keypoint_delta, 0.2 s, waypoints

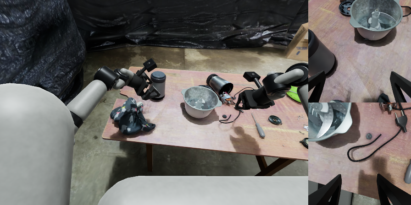R 371 462 427, -12 92 36, 99 8 14, 49. L 1 447 521, 72 62 31, 38 1 -92, 89. Base. Camera 636, 0 72 70, 100 -1 0

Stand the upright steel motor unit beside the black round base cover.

R500500500504500500495499499 L500500500500500500500500500 B510502502
